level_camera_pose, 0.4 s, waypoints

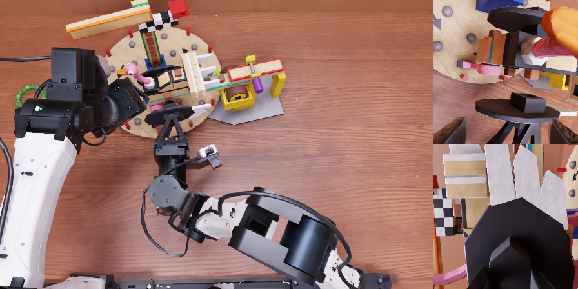R -83 733 299, -3 1 100, 0 100 -1, 23. L -155 666 309, 33 82 47, 79 -51 33, 53. Camera 895, 1 95 33, 100 -1 0
R479683325497501600500600499023 L461666327533582547579449533053

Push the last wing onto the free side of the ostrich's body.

R477683326496500600497600500000 L461666328533582547580449532054
